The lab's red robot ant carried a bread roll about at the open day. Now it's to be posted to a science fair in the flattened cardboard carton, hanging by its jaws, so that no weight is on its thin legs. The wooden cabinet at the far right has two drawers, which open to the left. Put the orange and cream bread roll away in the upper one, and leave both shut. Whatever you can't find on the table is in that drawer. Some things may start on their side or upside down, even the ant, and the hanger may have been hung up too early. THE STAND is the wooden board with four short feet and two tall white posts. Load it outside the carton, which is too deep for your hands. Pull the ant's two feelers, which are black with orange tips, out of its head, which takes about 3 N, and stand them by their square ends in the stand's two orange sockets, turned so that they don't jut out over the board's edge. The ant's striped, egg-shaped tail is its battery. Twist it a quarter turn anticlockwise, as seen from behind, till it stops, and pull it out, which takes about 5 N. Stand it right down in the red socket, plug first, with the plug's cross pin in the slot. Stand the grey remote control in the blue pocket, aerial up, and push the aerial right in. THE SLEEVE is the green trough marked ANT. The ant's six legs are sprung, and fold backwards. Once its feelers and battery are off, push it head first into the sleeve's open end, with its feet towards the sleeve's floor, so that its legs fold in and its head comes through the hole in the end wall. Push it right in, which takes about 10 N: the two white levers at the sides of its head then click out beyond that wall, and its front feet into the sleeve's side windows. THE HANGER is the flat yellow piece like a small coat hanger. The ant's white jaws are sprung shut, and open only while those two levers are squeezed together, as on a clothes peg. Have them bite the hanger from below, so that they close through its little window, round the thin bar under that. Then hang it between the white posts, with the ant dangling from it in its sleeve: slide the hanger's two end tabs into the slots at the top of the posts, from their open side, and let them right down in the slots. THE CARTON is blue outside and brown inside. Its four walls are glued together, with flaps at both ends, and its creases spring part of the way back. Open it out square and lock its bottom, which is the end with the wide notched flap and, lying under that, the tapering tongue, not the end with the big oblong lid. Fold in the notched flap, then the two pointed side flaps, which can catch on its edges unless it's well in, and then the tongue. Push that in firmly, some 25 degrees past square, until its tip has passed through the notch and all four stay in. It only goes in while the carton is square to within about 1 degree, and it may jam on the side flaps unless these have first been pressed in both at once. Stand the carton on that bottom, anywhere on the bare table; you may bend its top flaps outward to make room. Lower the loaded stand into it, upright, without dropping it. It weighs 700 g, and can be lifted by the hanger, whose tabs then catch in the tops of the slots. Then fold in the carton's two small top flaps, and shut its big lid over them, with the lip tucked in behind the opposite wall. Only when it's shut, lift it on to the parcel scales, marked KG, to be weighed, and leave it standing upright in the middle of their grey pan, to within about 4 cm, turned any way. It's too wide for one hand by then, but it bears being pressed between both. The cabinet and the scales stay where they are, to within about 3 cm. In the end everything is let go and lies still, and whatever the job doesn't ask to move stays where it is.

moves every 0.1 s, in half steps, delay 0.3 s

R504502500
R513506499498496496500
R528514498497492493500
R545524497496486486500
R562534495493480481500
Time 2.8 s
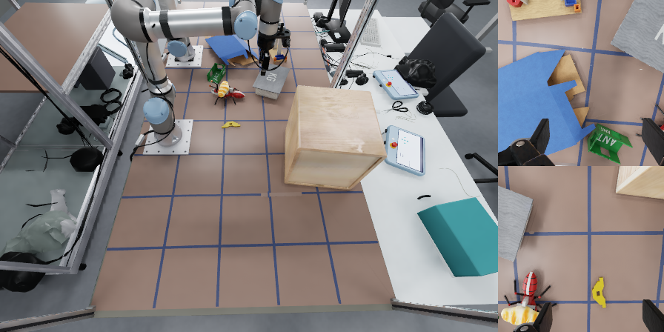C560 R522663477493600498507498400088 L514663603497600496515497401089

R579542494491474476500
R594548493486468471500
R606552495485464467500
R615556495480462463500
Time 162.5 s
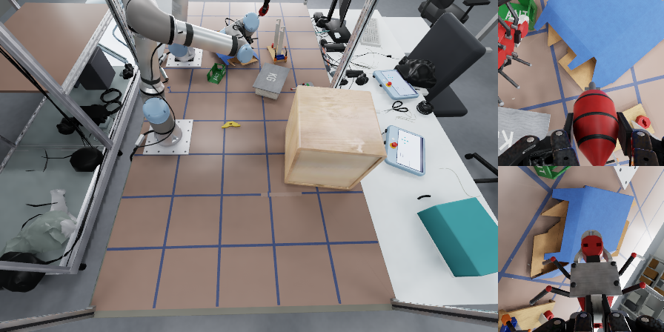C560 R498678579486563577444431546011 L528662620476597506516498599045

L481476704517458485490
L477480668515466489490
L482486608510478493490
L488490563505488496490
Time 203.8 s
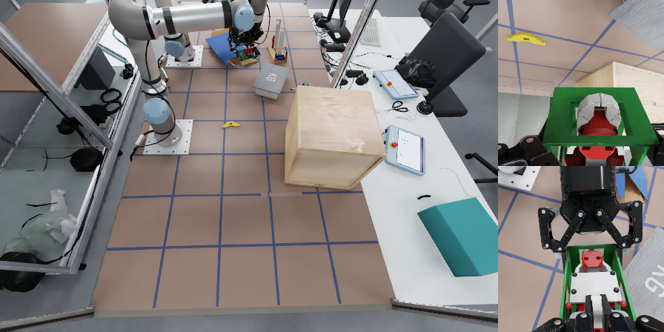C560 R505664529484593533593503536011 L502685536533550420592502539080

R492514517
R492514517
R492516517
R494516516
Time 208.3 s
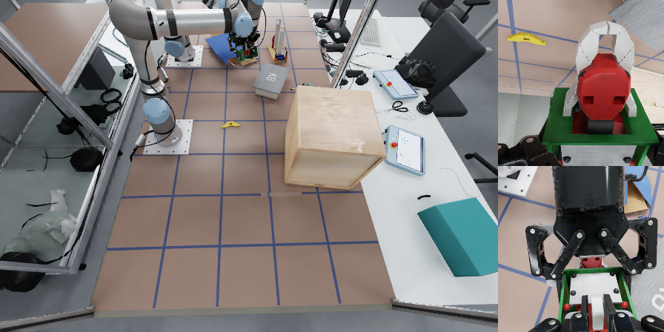C560 R501672538485593534593502536025 L502685536533550420592502539080

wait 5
R502488495
R503478492
R506466489
R507460486
R508456483
R508454483
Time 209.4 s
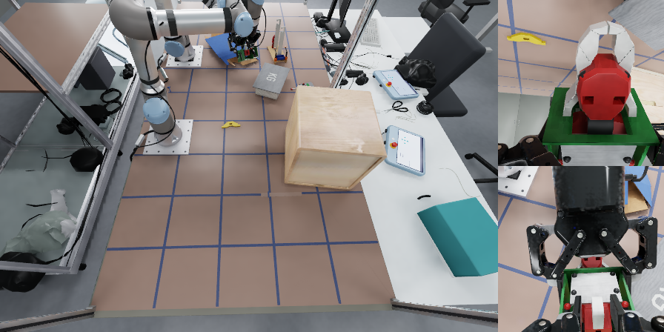C560 R501671538485593534593502536032 L502685536533550420592502539080

R508452483
R508452483
R508452483
R509452482
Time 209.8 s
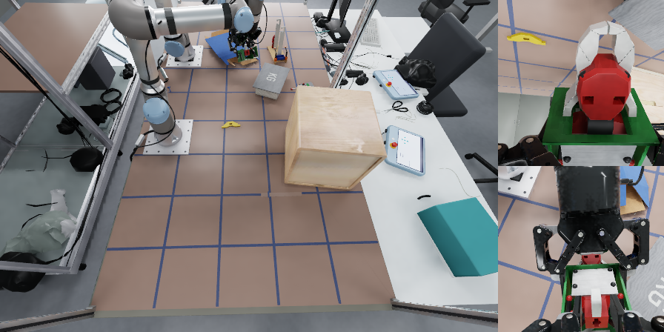C560 R502666536485593534593502536032 L502685536533550420592502539080

R507464486
R504474489
R502484495
R501492497
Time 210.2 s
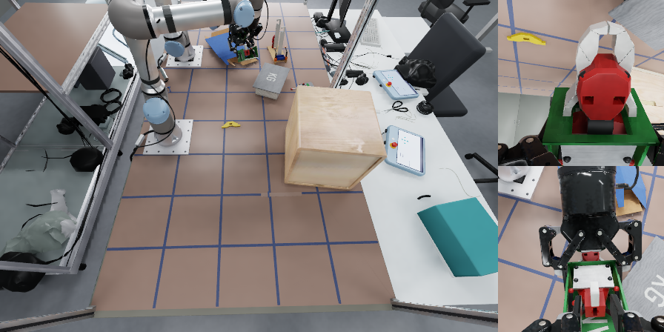C560 R503661534485593534593502536032 L502685536533550420592502539080

R501496497
hold
hold
hold
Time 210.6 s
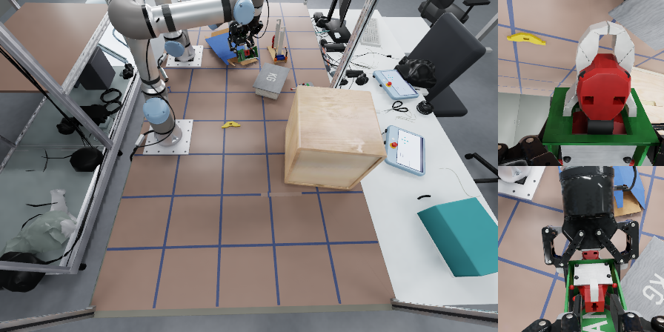C560 R503659534485593534593502536032 L502685536533550420592502539080

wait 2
R492498482497508504500
R475494441490528507500
R454492402484548512500
R448494394482554513500
R457496414485544511500
R471498443490530507500
R483500468494516505500
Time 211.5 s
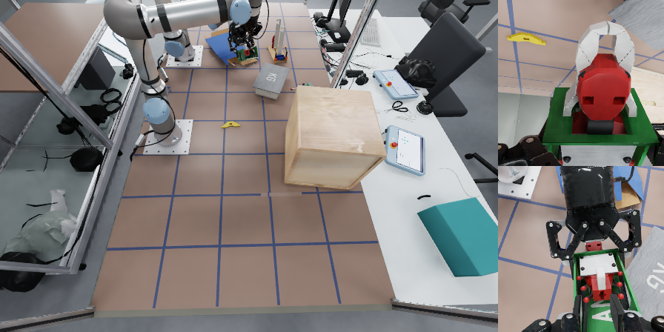C560 R501657528486594532596505527032 L502685536533550420592502539080

R491502485497508504500
R495502494
R496502497
hold
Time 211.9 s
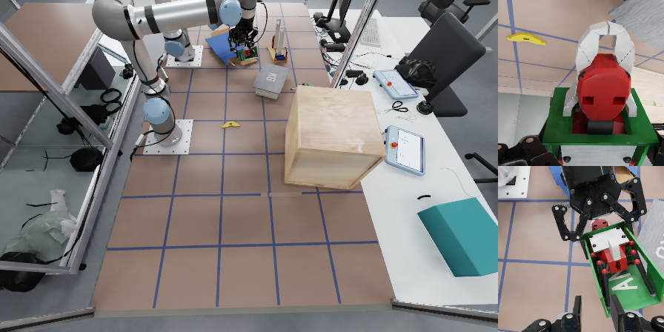C560 R497657519487595529599510512032 L502685536533550420592502539080

hold
hold
R504506498498502501500
R510522489495510503500
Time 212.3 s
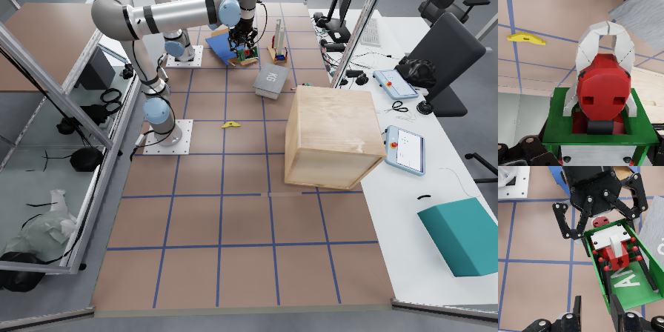C560 R496657518487595529599511511032 L502685536533550420592502539080

R519546475490522507500
R532576456484536512500
R541604437480550518500
R545632417473564522500
R547656398468576526500
R542674383463588529500
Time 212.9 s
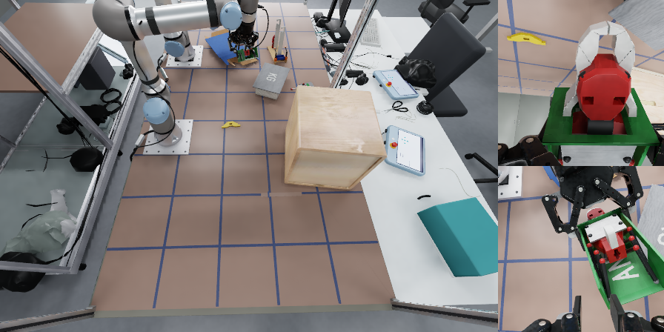C560 R498662516486595527599514502032 L502685536533550420592502539080

R535686371458594528500
R523694361454600528500
R512696355451602527500
R498692355450602526500
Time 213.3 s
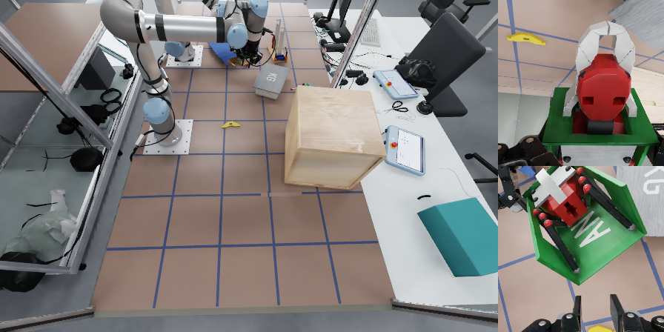C560 R504679504483597519593522470032 L502685536533550420592502539080

R486684356452600525500
R473672362453596522500
R467656372454588519500
R462638385457580516500
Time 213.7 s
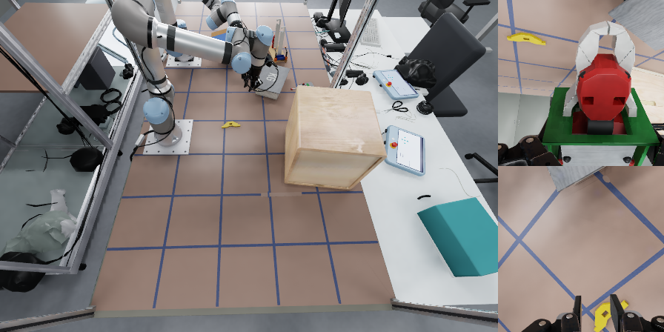C560 R506702487477597508569522431032 L502685536533550420592502539080

R460616401462568513500
R463594422469556510500
R471568443477540507500
R481544465485526505500
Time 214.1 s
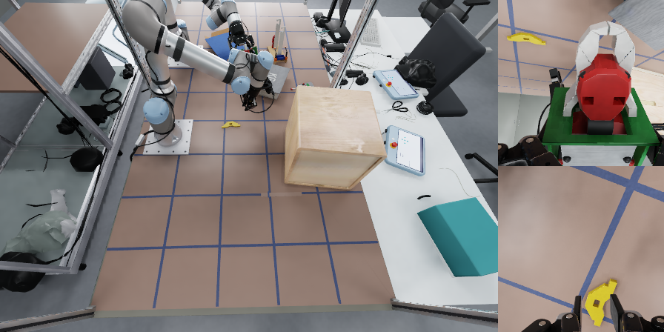C560 R502722472470596499536511407032 L502685536533550420592502539080

R490524478492514502500
R495512489496506502500
R499506494
R501504497
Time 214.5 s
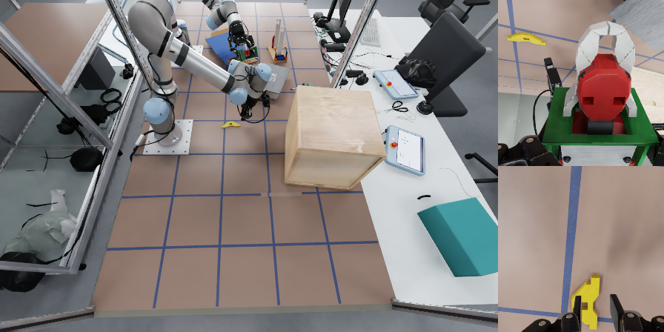C560 R498731464467594495518501402032 L502685536533550420592502539080

hold
hold
hold
hold
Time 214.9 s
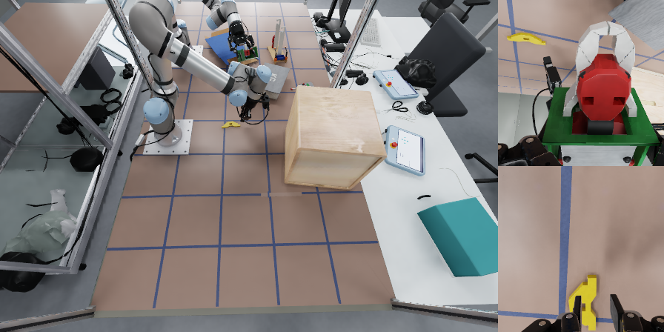C560 R498732463466594495516500401032 L502685536533550420592502539080

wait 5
L500504500503500496490
L500516500511502490490
L501534502522506481490
L501556502536512468490
L503576505550516457490
L502590510565522445490
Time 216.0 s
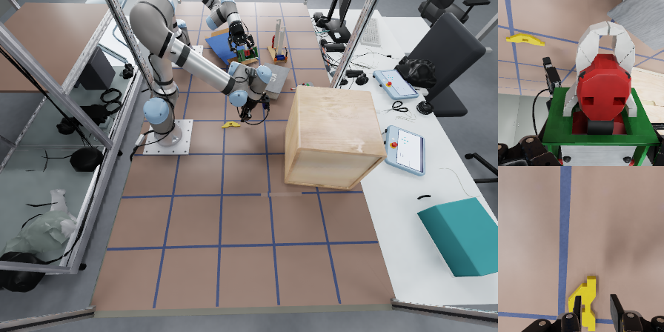C560 R498732463466594495516500401032 L502685536534550421592500539080

L503598516576528436490
L505600524586532429490
L505594533593536425490
L505586539599538425490
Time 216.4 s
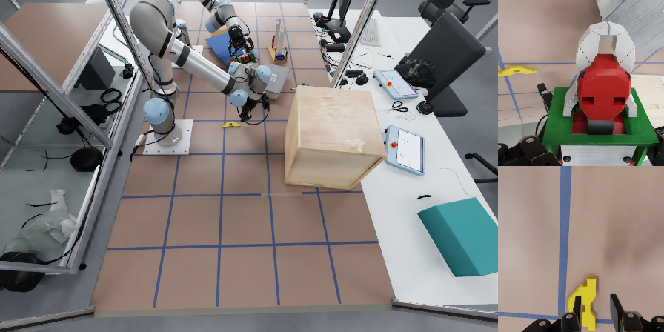C560 R498732463466594495516500401032 L503693537538559429592477531080

L504572547602540426490
L503558549604538429490
L500542553600536435490
L498528552596534442490
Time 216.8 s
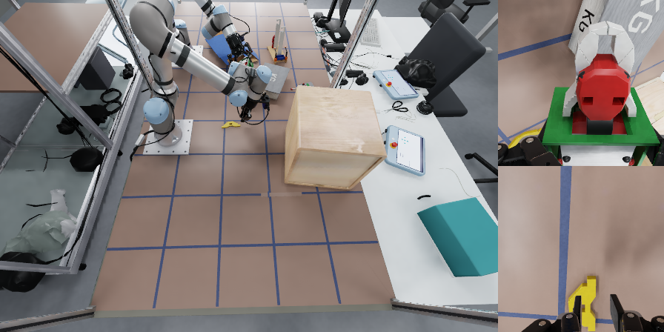C560 R498732463466594495516500401032 L503705540550569447582443503080

L495516551587530450490
L493508545577524457490
L492502539563518466490
L494500529546514476490
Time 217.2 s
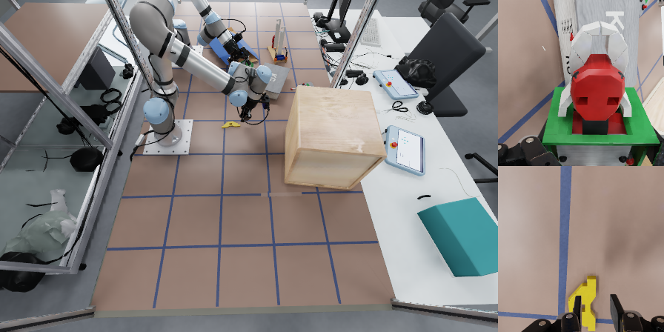C560 R498732463466594495516500401032 L504710546563571468561429464080

L496500520531508486490
L496500511516504492490
L498500505509502496490
hold
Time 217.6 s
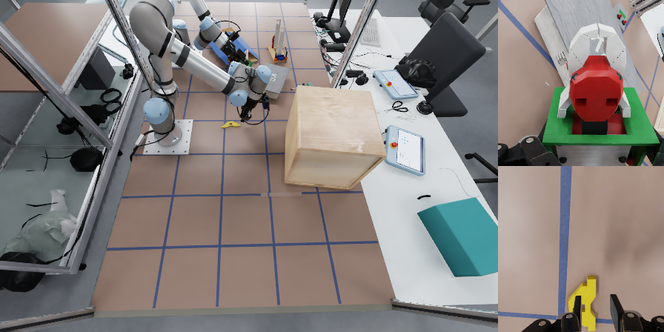C560 R498732463466594495516500401032 L503711551572567482546434440080

hold
hold
hold
hold
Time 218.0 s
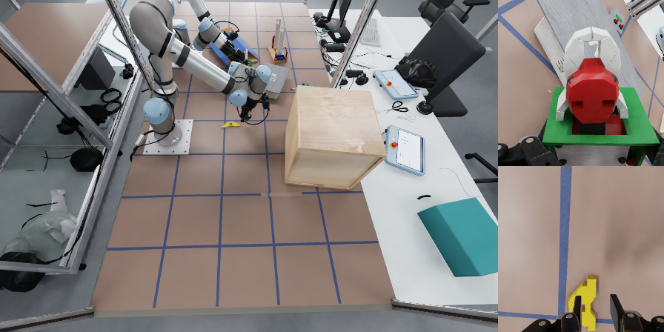C560 R498732463466594495516500401032 L503711552573566484544437436080

L501504502504500498490
L507506506513502494490
L515510508530504488490
L522514514549506482490
L526516517567508473490
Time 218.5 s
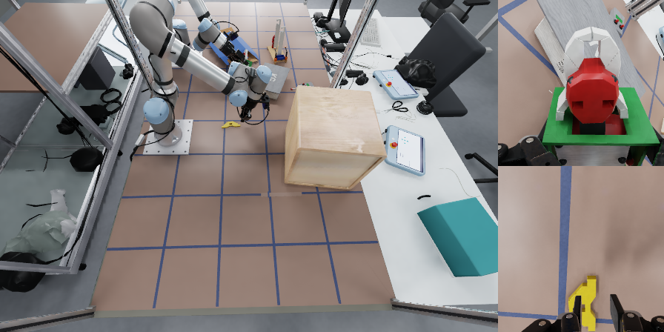C560 R498732463466594495516500401032 L503711552574566485543437435080

L523516520580508469490
L514514520588506467490
L502510519593504467490
L489506519592500470490
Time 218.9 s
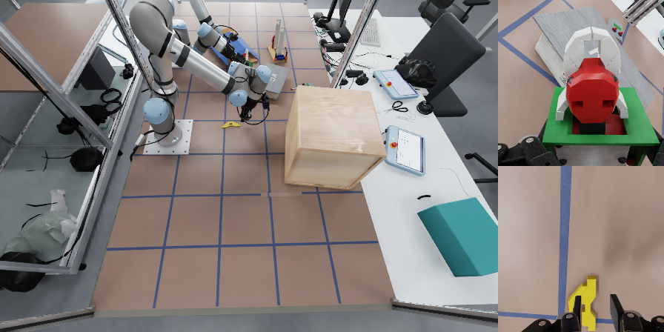C560 R498732463466594495516500401032 L505713554578563495538447424080

L479504516583498474490
L471502514572496479490
L474500510553496486490
L481500507535496490490
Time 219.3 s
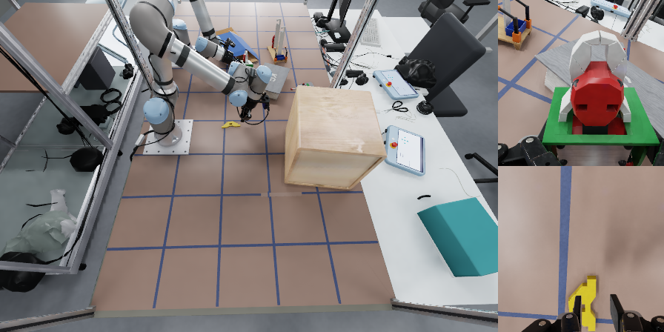C560 R498732463466594495516500401032 L506714556586550515530475408080

L488498503520498495490
L494498501510498498490
hold
hold
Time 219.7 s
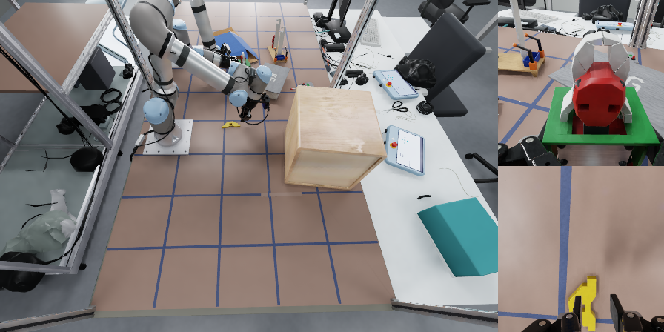C560 R498732463466594495516500401032 L503715558588538527531496405080

hold
hold
hold
hold
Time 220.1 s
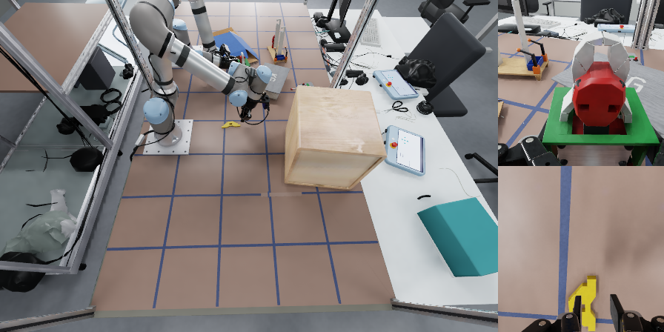C560 R498732463466594495516500401032 L502714558589537529531499405080

hold
L501506502
L501512502
L501516502
L501520502498500501490
L500520500
L500518500
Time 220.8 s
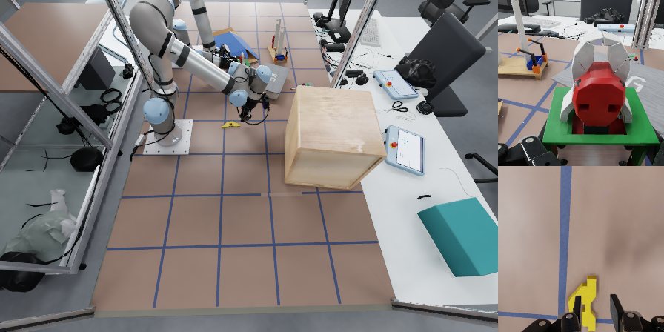C560 R498732463466594495516500401032 L502715558588537529531499405080

L500516500499500503490
L500514500
L500514500
L498514501
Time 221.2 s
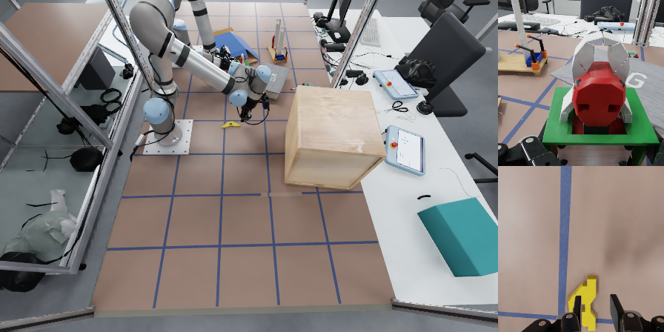C560 R498732463466594495516500401032 L502717558588537528531498405080

L498512501
L499512503
L498508501
L500508500
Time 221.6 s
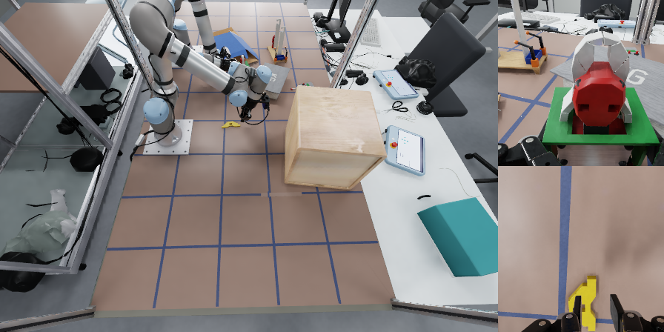C560 R498732463466594495516500401032 L502719558588538528531499405080

L500508500
L500508500
L500508500
L501506502
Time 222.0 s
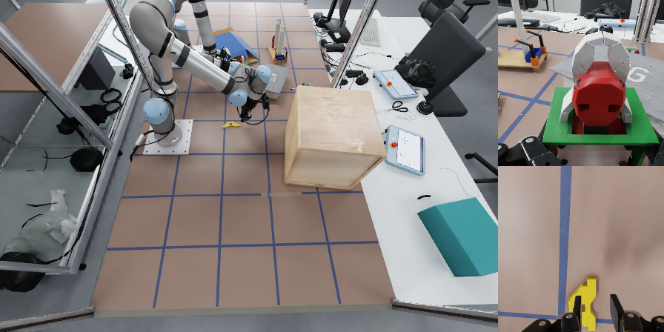C560 R498732463466594495516500401032 L502720558588538528531499405080

L501506502
L501506502
L500508500
L500508500
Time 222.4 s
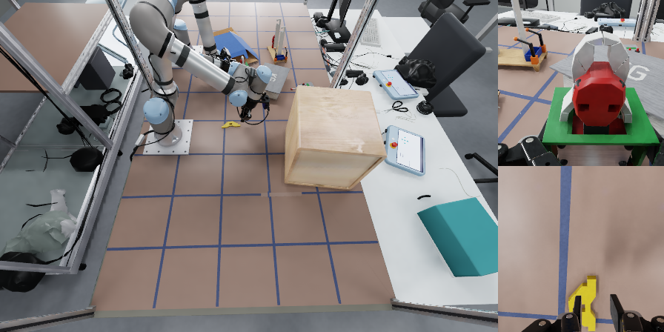C560 R498732463466594495516500401032 L502721558588538528531499405080

L500508500
L500506500
hold
hold
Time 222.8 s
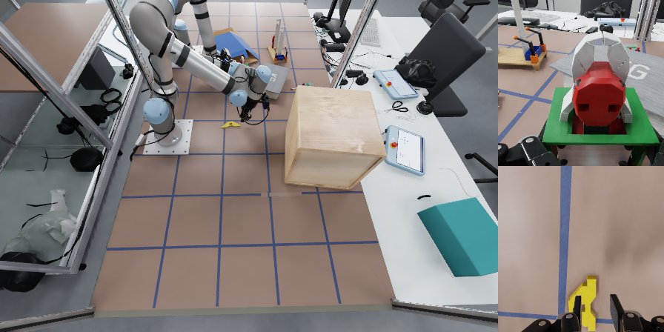C560 R498732463466594495516500401032 L502722558588538528531498405080

hold
hold
L498500501500500500514
L498500501501500502510
L498500501501500502510
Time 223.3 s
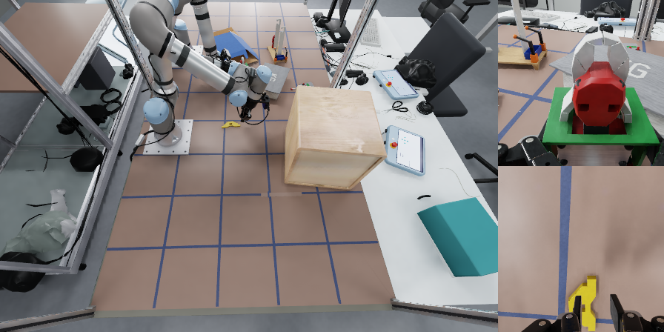C560 R498732463466594495516500401032 L502722558588538528531498405080

L498500501501500502510
L498500501498500501508
hold
hold
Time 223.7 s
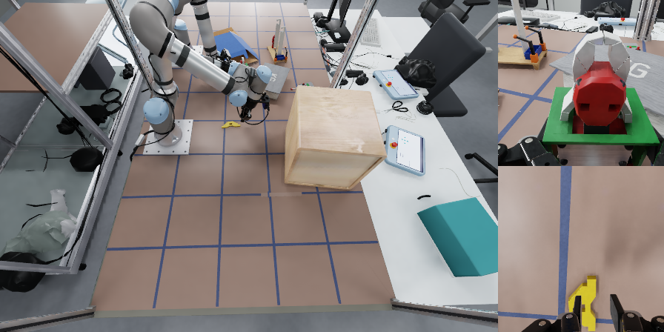C560 R498732463466594495516500401032 L502722558588538528531499405085

hold
hold
hold
hold
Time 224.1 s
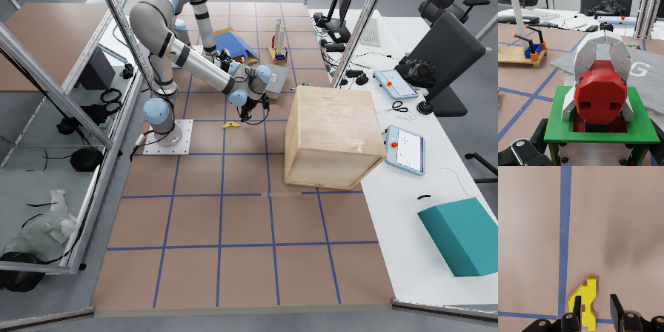C560 R498732463466594495516500401032 L502722558588539528531498405089

hold
L491494495
L480490494
L469486490
L461484487
L458482486
L458482486
L458482486
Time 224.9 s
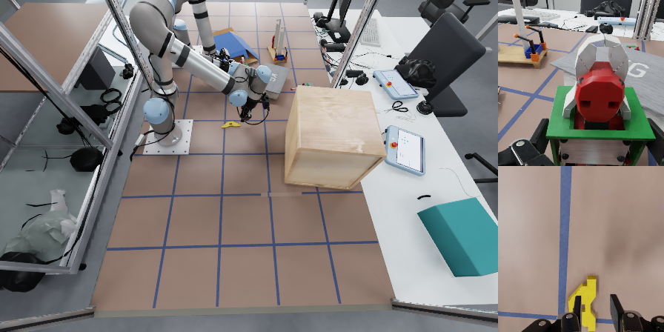C560 R498732463466594495516500401032 L500721557588539528531498405089

L466486489
L469486490
L470488492
L472488491
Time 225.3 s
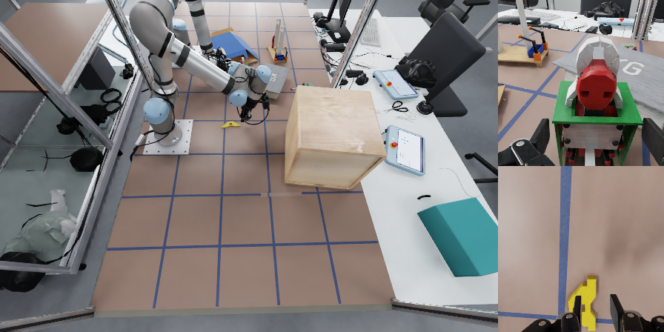C560 R498732463466594495516500401032 L495719556588539528531498405089

L472488491
L474490492
L477490493
L479492492
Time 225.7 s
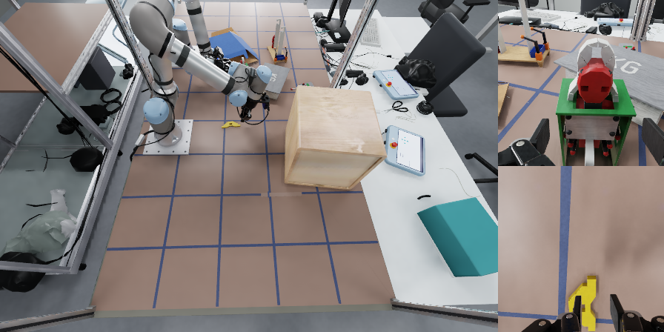C560 R498732463466594495516500401032 L492717555588539528531498405089

L481492493
L482494495
L484494494
L485494496
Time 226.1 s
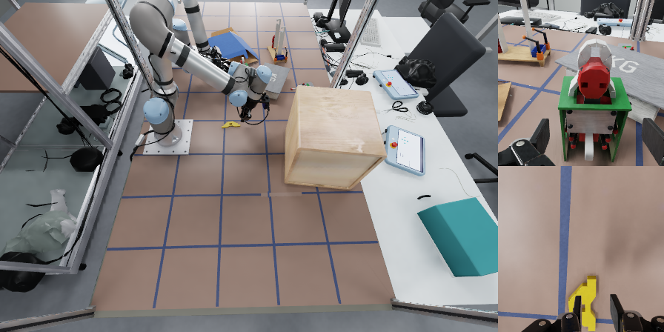C560 R498732463466594495516500401032 L489716554588539528531498405089

L487494495
L488494497
L489496496
L490496498
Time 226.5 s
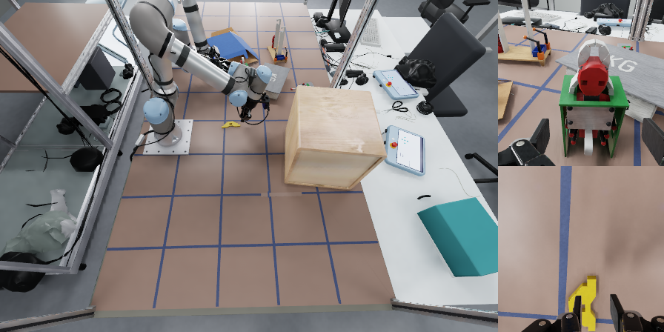C560 R498732463466594495516500401032 L487715553588539528531498405089

L490496498
L490496498
L492498497
L492498497
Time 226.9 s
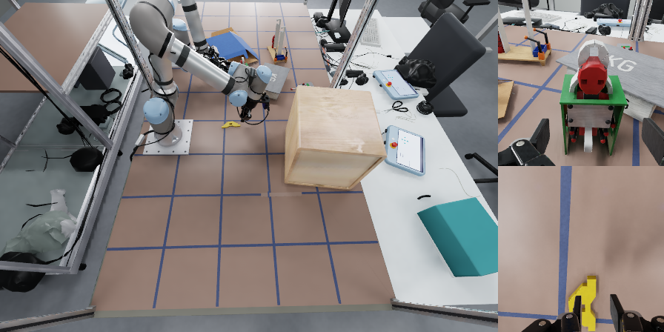C560 R498732463466594495516500401032 L486715553588539528531498405089

L492498497
L492498497
L492496497
L490496498
